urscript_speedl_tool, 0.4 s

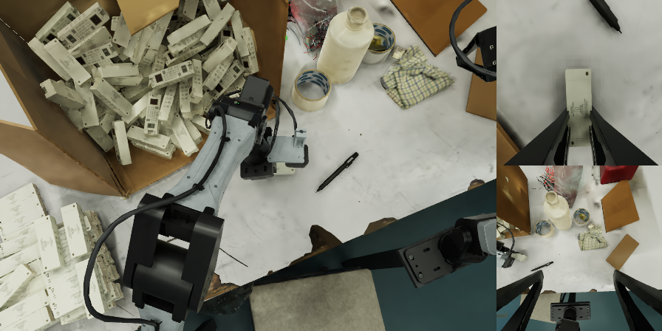R 367 449 331, -16 88 45, 94 -1 35, 98. L 43 737 239, 32 95 -4, 0 -4 -100, 27. Camera 754, 0 95 31, 100 0 0

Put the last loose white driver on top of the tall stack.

speedl(in_tool([0.000, 0.000, 0.000, 0.00, 0.00, 0.00]), a=5) # right
rq_move(0) # right
speedl(in_tool([0.025, -0.002, -0.069, 0.01, 0.01, 0.01]), a=5) # left
rq_move(214) # left
